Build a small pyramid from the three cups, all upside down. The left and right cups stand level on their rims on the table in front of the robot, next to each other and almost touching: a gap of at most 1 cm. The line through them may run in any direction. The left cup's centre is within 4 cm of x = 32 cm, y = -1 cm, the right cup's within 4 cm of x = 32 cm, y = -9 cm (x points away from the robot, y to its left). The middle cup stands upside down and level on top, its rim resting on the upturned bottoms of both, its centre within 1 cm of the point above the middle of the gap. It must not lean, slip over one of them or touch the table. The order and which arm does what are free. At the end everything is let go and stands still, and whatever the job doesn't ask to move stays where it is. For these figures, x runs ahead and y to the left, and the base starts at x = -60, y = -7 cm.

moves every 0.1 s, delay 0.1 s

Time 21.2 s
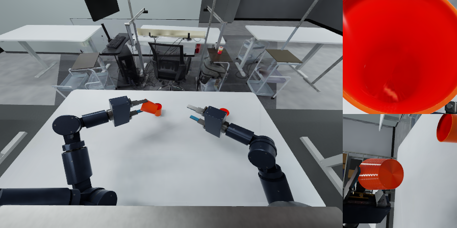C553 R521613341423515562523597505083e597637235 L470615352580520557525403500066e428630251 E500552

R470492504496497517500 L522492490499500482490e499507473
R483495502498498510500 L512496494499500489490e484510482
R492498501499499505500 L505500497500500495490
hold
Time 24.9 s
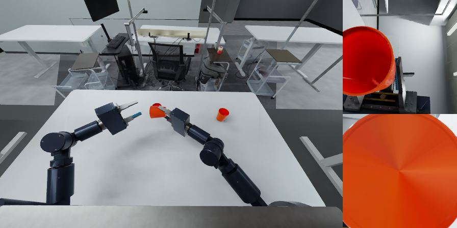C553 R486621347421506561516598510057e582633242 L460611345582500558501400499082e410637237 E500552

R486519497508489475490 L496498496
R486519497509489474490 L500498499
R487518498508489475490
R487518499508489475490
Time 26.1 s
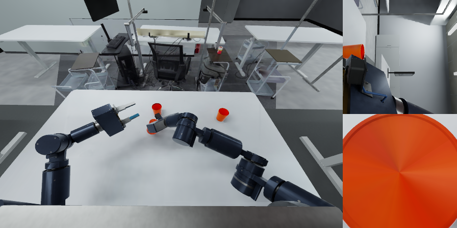C552 R471649347445574539574521564057e572609283 L456611346582501557501400500081e404637239 E500552

R500513500506492483490e485475512
R499510500503496490490e492482509
R501509502502498495490
R500506500
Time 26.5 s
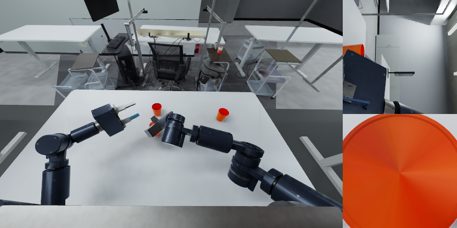C552 R471655347459582540570500571057e566601287 L456611346582501557501400500081e404637239 E500552

R501504500
R500503500
Re502495504
Re502495504
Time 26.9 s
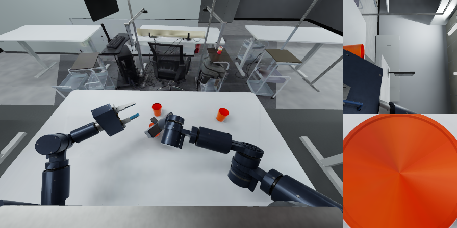C552 R471656347459582540569500572057e566601287 L456611346582501557501400500081e404637239 E500552

hold
hold
hold
R500499500500500500520
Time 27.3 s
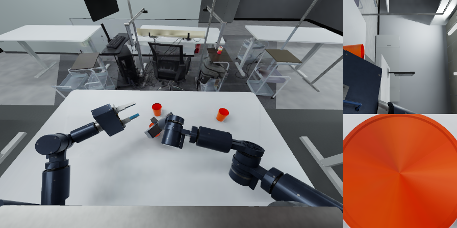C552 R471657347459582540569499572057e566600288 L456611346582501557501400500081e404637239 E500552

R500499500500500500520
R500499500500500500514
hold
R500492500
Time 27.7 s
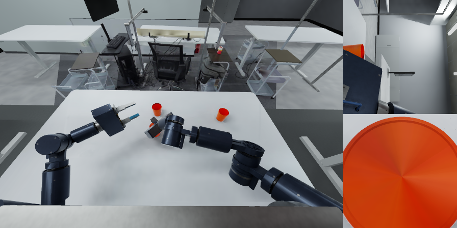C552 R471657347459582540569499572076e566600288 L456611346582501557501400500081e404637239 E500552

R500484500
R503468501500501500510
R506454502500501500510
R526460507500504500500
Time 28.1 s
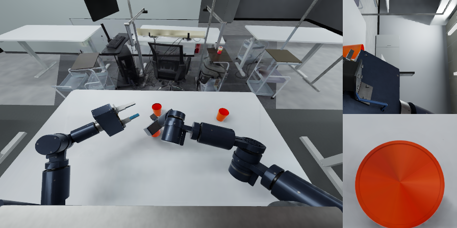C552 R472647347459582541570499572085e568598290 L456611346582501557501400500081e404637239 E500552

R547472511500507500500
R558487514500509500500
R562497515500511500500
R563501515500512499500e532522493
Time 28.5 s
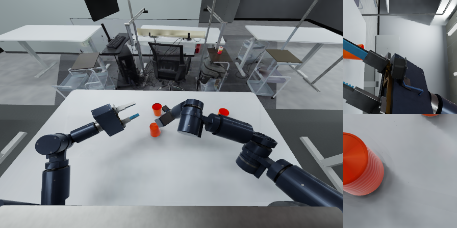C552 R491636352463582545577500564086e580598294 L456611346582501557501400500081e404637239 E500552

R561501515500512499500e528522490
R560500514500512500500
R563500514500512500500
R561500514500511500500
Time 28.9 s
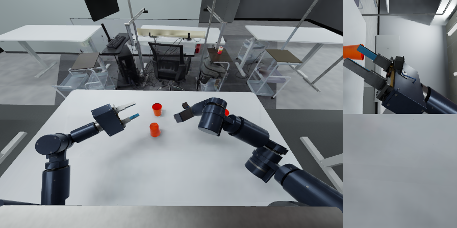C552 R517637358472582551587499549086e594606292 L456611346582501557501400500081e404637239 E500552

R561500514500511500500
R561500514500512500500e527509490
R561500513500512500500e525508490
R561501513500511500500
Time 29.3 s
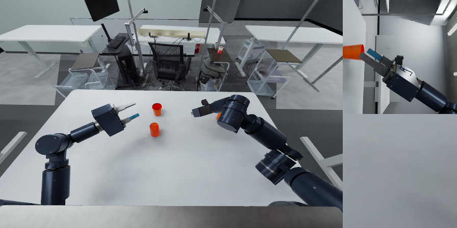C552 R544637364481582555595500533086e607609289 L456611346582501557501400500081e404637239 E500552

R561502514500511500500
R560506513500512500500
R558510512500512499500
R549510510500511499500
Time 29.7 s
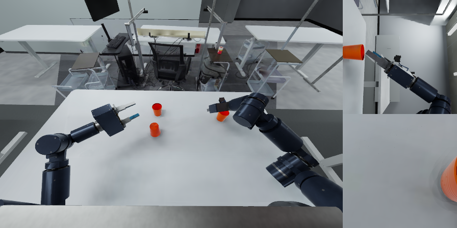C552 R569639370491582557599500516086e619611285 L456611346582501557501400500081e404637239 E500552

R538508508500510500500
R525505506500507500500
R515503503500505500500
R507501502
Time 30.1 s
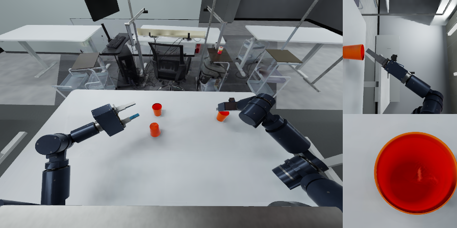C552 R584642373499582558600499503086e624611282 L456611346582501557501400500081e404637239 E500552

hold
hold
hold
R502504501
R503508503
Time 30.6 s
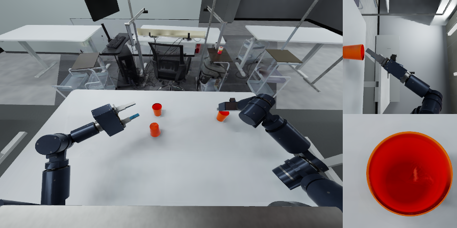C552 R585643374499582558600500502086e624612281 L456611346582501557501400500081e404637239 E500552

R504515505
R504521506
R503520504
R501517502
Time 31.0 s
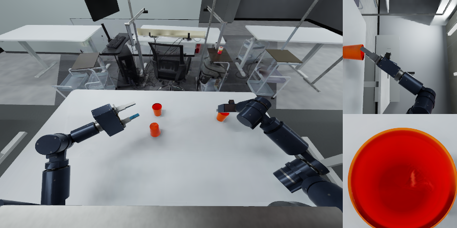C552 R586649376499581558600500501086e625613279 L456611346582501557501400500081e404637239 E500552

R500512501
R500507501
R500503501500500500460
R499500500500500500460
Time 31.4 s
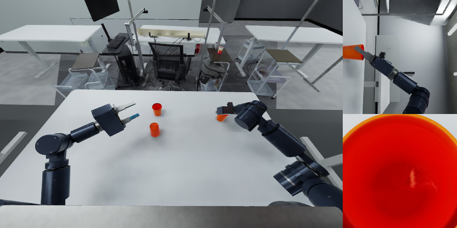C553 R589655374499582558600500501078e627615275 L459612343582501557501400500081e406637236 E500552

R500500500500500500460
R500500500500500500460
R500499500500500500460
R500499500500500500460
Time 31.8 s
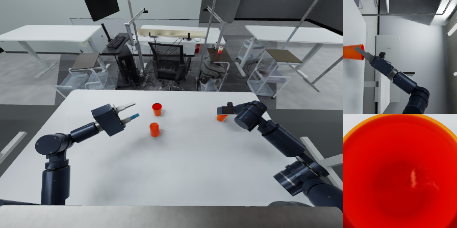C553 R589655374500581558600500501067e627615275 L459612343582501557501400500081e406637236 E500552

R500490500
R500480500
R492461498500500506490
R484445497500500512490
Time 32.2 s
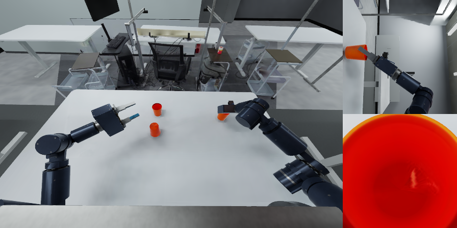C552 R586648376498582558600501501067e624613280 L456611346582501557501400500081e404637239 E500552

R465449493500499519490
R449459488500500525490
R440473485500500526490
R434482484500499526490
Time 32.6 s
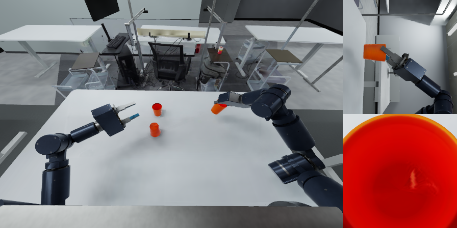C552 R570629372474577558595531501067e621612283 L456611346582501557501400500081e404637239 E500552

R434485484500500526490
R434486484500500526490e466525480
R434487483500499526490e462525475
R432485483500500527490
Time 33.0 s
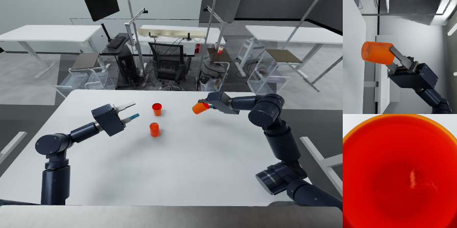C553 R543623362446561557575566502067e611622273 L459612343582501557501400500081e406637236 E500552

R433485483499500527490
R433485482500499527490
R434485483500500527490
R435485483499500527490
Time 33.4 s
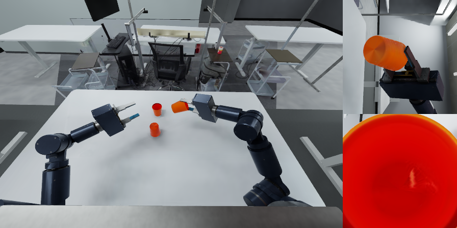C553 R515616356426534558543590502067e595630259 L459612343582501557501400500081e406637236 E500552

R444487485500500526490
R454489488500500525490
R470492492499500518490
R483494495499500511490
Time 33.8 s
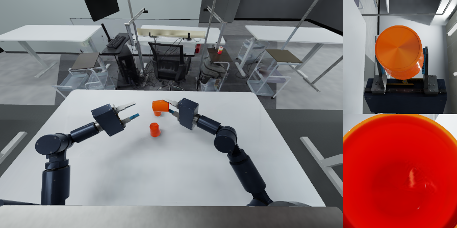C553 R492611350418505557507600501067e582632246 L459612343582501557501400500081e406637236 E500552

R492496498500500505490
R497499499
hold
Re505500502
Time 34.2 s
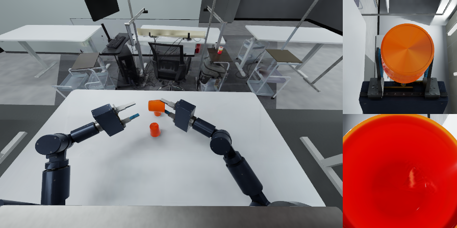C553 R489610349418500557500600501067e581632244 L459612343582501557501400500081e406637236 E500552

Re505500502
hold
hold
hold
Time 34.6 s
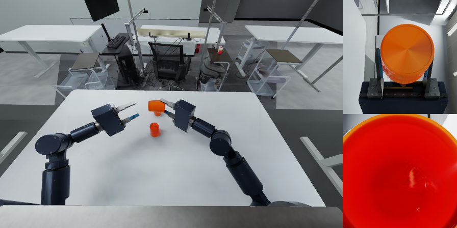C553 R489610349418500557500600501067e582633245 L459612343582501557501400500081e407637236 E500552

hold
L505499502500500500488
L510498505500500500488
L520495509
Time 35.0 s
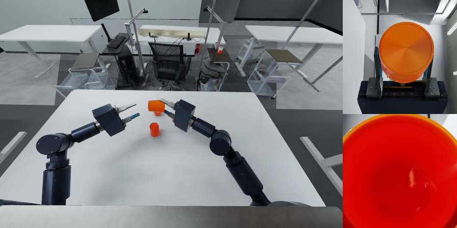C553 R489610349418500557500600501067e582633245 L460611343582501557501400500072e408637236 E500552

L529494512
L532495510
L532497506
L528498503
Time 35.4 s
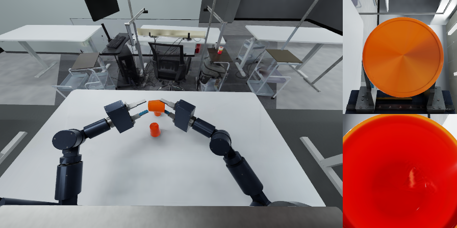C553 R489610349418500557500600501067e582633245 L472610347582501557501400500070e416636240 E500552

L523498500
L514499500e495501499
L508500500e487503500
L503501500500500501460
